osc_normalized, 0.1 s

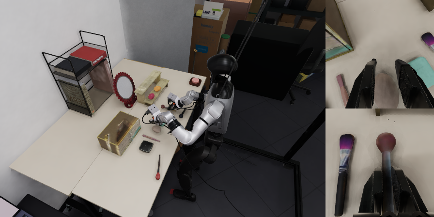R 301 -33 22, 73 -2 -69, -2 -100 1, 11. L 344 148 66, 62 -32 -72, -45 -89 1, 26. Camera -14 859 974, 26 -65 -71, -93 -37 0

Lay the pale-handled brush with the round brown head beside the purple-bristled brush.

[-0.001, 0.005, -0.018, 0.000, 0.000, 0.000, 1.00, 0.000, 0.000, 0.000, 0.000, 0.000, 0.000, 0.36]
